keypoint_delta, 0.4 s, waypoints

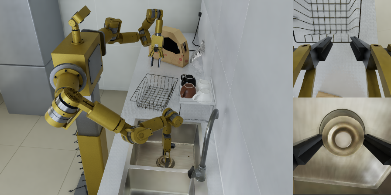R 116 1247 1125, 0 100 0, 8 0 -100, 85. L 67 926 1788, -8 98 -21, -95 -1 31, 43. Camera 1093, 0 56 83, 100 0 0

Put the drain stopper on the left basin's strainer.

R502514505500500486498500513 L500500500496500502504500499
